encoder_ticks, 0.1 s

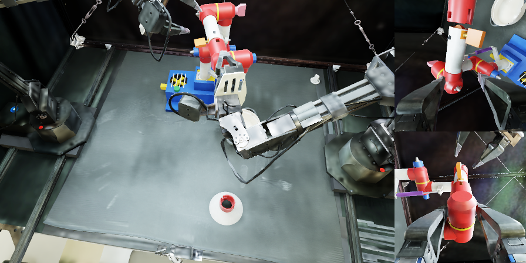R joints 22 11 11 -90 95 25, 51 -38 328, 95 32 3, -2 -3 100, 42. L joints 22 -16 13 -6 38 87, 167 53 351, 24 -78 -58, -34 49 -80, 52. Camera -426 -59 777, 53 9 -84, 15 -99 -2
2303,2178,2168,1025,3133,2328,42,2301,1868,2198,1981,2482,3041,52

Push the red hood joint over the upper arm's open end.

2303,2178,2168,1025,3132,2328,0,2285,1867,2206,2028,2443,3073,52
